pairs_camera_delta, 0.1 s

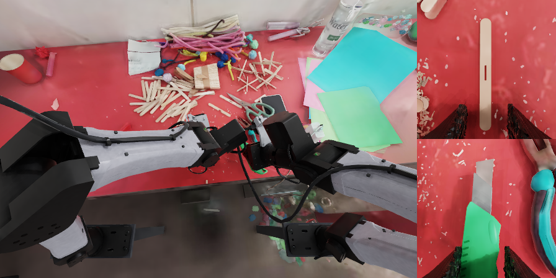R 125 37 566, -36 -1 93, 91 -23 35, 34. L -26 20 612, -12 -9 99, 97 -23 10, 35. Camera 582, -1 -40 -91

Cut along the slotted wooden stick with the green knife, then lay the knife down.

R: rotation rx=+0.0 ry=+0.3 rz=+0.0 grip=-34 | L: position x=-2 y=+2 z=+0 rotation rx=-0.3 ry=-0.3 rz=+0.1 grip=-1
